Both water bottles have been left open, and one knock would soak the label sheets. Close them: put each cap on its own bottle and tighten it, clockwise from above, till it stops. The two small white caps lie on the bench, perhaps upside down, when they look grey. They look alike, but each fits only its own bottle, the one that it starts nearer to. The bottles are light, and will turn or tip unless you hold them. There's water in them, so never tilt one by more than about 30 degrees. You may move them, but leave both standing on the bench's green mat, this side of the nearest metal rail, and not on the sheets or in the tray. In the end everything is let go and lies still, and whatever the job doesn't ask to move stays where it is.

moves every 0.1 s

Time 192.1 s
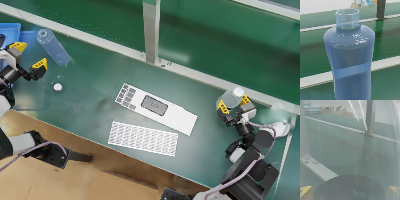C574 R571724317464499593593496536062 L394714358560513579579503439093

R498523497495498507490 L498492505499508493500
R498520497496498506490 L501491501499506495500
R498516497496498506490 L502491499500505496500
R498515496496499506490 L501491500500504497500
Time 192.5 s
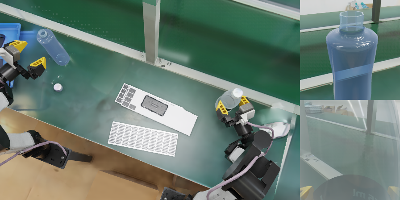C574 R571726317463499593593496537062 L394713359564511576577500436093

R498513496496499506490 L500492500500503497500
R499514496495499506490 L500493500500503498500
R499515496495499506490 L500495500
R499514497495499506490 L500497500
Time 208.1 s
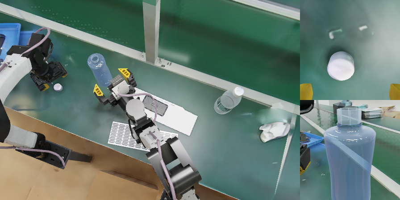C574 R459719334440502580580500560093 L403745339500600502580498560065

R481531521 L496535488496500500495
R487516518 L496525489496500500500
R488511518 L496521490497500500500
R486510520 L497520492
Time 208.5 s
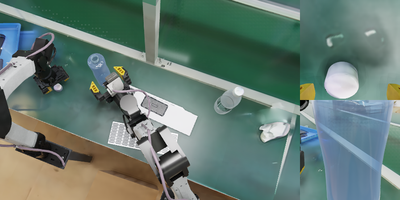C574 R453726341440503580580501560093 L403752338500600502580499560062

R485512521 L497518491
R487514519 L496516490496500500500
R491511514 L497511491497500500500
R493508510 L497509492
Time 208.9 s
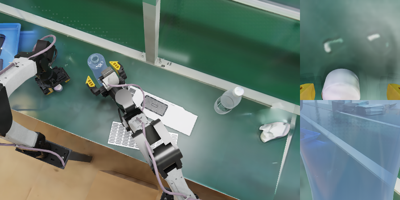C574 R449729347440501580580501560093 L403755338500600501580499560062

R496506505 L497508492
R498505502 L497507492
R500505501 L497507491
R500505501 L497505493
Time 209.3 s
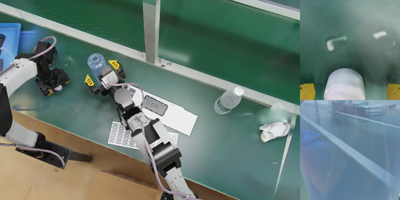C574 R448729347440501580580500560093 L403756336500600500580500560062

R500505501 L498503497
R500505501 L498501499
R501504501499501500495 L499501500500500500495
R501503500500501500495 L500501499500501500495
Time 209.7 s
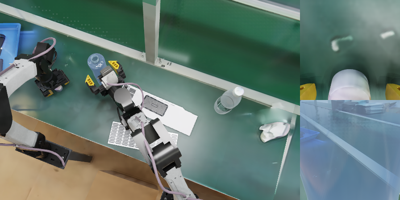C574 R448730348440502580580501560090 L402756336500600499580500560058

R500502500500500500490 L500500500500501500490
R500500500500500500490 L500500500500500500490
R500499500500500500490 L500500500500500500490
R500499500500500500490 L500500500500500500490
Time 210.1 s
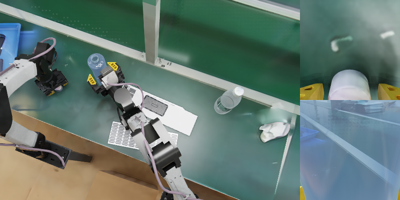C574 R449730348441502581581501559075 L402757336500600499580500560044

R500499500500500500490 L500500500500500500490
R500499500500500500490 L500500500500500500490
R500499500500500500490 L500500500500500500490
R500499500500500500490 L500500500500500500490
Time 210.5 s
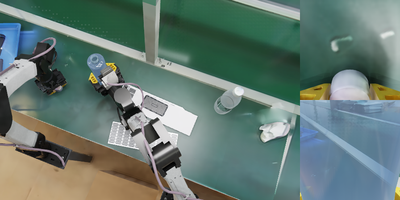C574 R449730348441502581581501559062 L402757336500600499580500560032

R499499499500499500490 L500500500500500500490
R499499499501499500495 L500500500500500500495
R499499499500499500495 L500500500500500500495
R499497499500499500495 L500494500500500500495
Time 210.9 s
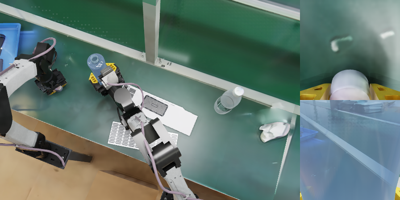C574 R449730348441502581581501559062 L402757336500600499580500560031

R499493499500499500505 L500488500500500500505
R500485499 L501472500502499499500
R500476499 L503457502505498499500
R500472498503500500500 L506446506511496498500
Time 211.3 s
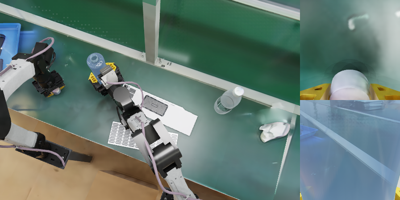C574 R449730348441505581581501559062 L402751332499600495580503560031

R500467498505500499500 L509443507515495497500
R500463498507499499500 L511446501514494497500
R499462497511499498500 L514449498514493495500
R498462497514499497500 L517450496515492494500
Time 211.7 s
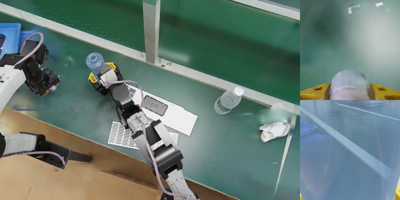C574 R449730348441508580581499559062 L403736330501600507577495564032

R498463496516499495500 L518449494516491493500
R499463497514499497500 L515461498513492494500
R499466496515499496500 L516461497511492493500
R499468496517499495500 L518459494510492493500
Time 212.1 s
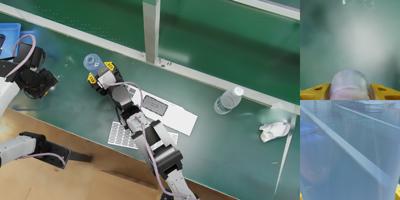C574 R448728347441504580580489559062 L407726326504599516572486568032

R499470495518499494500 L521451493512492491500
R499476495514499494500 L517459497512493492500
R499482495512499494500 L517460497510493491500
R500484495512499494500 L519459494507493491500
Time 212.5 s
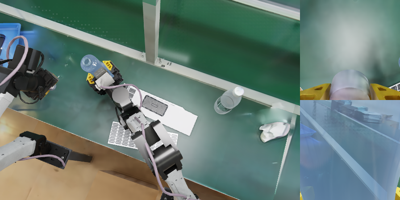C574 R447725347440499580578479558062 L411715324508596525567476570032

R500485495513498494500 L523451493508493489500
R499488495510498495500 L518460496508494490500
R499492495508498496500 L519461496506493490500
R500494495507499496500 L522460495504493490500
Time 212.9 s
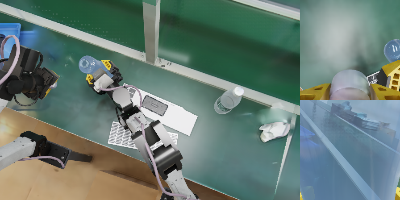C574 R447722347439496579577471557062 L416704322514594531562468572032

R500494495507499497500 L527454497504493489500
R500496496505499497500 L520466499503494491500
R500497496504499498500 L523470503500493492500
R500498496503499498500 L527470505497492493500
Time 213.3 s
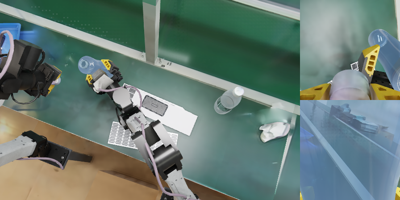C574 R447721347439494579577468556062 L423694323519593532556463574032

R500498496503499499500 L532467508498492493500
R500499496 L522475505499493494500
R500500497 L518480506499493495500
R500501498 L517483507499493496500
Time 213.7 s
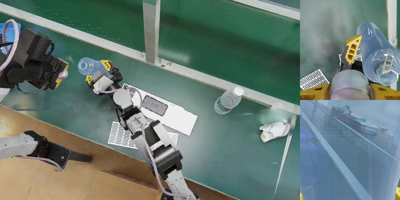C574 R447721346439493579576467556062 L431689326520593530550464579032

L519484509499494496500
L516486507499495497500
L513486504499495497500
L511487503500496497500
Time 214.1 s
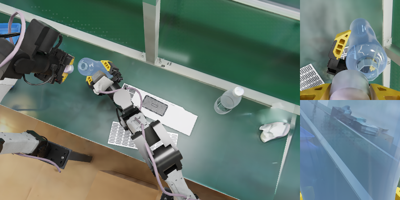C574 R447721346439493579576466556062 L435687329520594528546466582032

L510489503500497497500
L510490502500498498500
L510490502
L511491502500498498500
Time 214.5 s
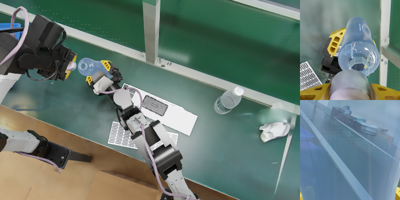C574 R447721346439493579576466556062 L437686331520594527544467583032

L508491501
L506492499
L504492498
L504492497
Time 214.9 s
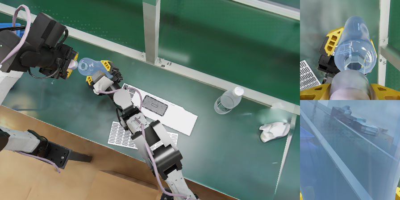C574 R447721346439493579576466556062 L438685332520594527543467584032

L504492497
L503492497
L502494498
L501497499
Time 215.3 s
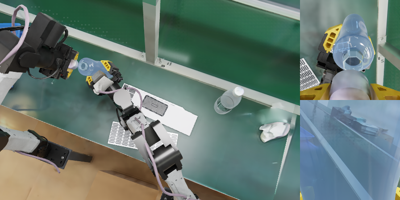C574 R447721346439493579576466556062 L439684331521594527542466584032

L501498499
hold
hold
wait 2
R500499500500500500490 L501503501500500500490
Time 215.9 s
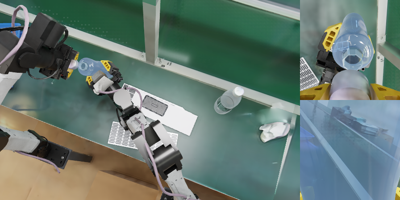C574 R447721346439493579576466556062 L439684331521594528542466584032

L502505502
L505513503
L508520505
L507525503
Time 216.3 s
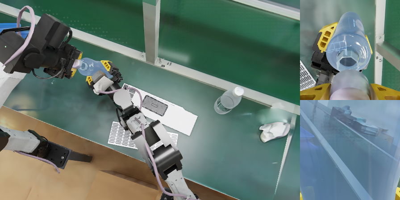C574 R447721346439493579576466556062 L442687333522593528542465583031

L505523502
L502517501
L500514500
L500512501
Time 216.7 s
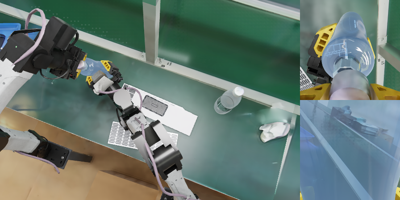C574 R447721346439493579576466556062 L444692334521594527542466584031

L499511500
L499510500
L500510501
L501510501
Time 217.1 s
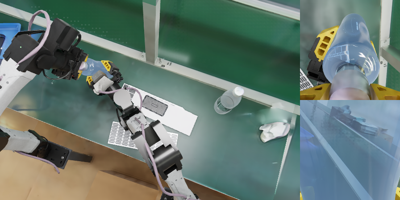C574 R447721346439493579576466556062 L444695334521594527543467584031

L501509501
L500507501
R499498500 L500506500
R499498499 L500506500
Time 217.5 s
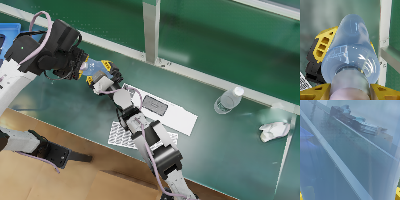C574 R447722346439493579576466556062 L444696335521594527542466584031

R499498499 L500506500
R499498499 L500505499
R499498499 L500505499
R499498499 L500505499
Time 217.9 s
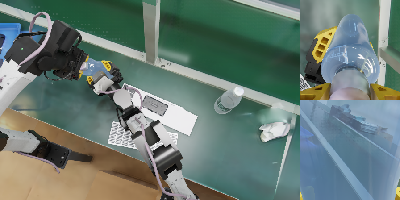C574 R447722346439494579576467556062 L444696335521594528542465584031

R499497500 L499504499
R498497500 L499504499
R499496500 L500503499
R499496500 L500503500
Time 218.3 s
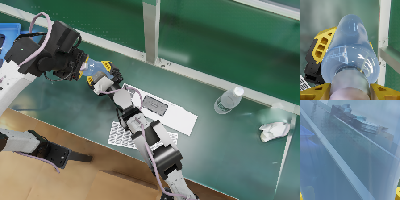C574 R447722346439494579576467556062 L444696335522593528542465584031

R499496500 L500503500
R499496500 L500502500
R499496500 L500502500
R499496500 L500502500502511504490
R499496500 L500503500505523507490
R499496500 L500503500507532511490
R499496500 L500503500509537512490
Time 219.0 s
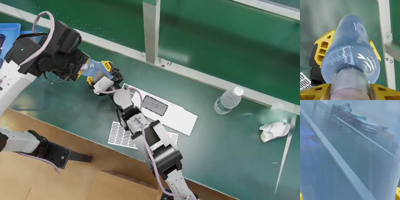C574 R447722346439494579576467556062 L444697335522593528558464573031

R499496500 L501503500509540513490
R499496500 L500503500509541513490
R500496500 L501503500509541514490
R500496500 L501503501510542514490
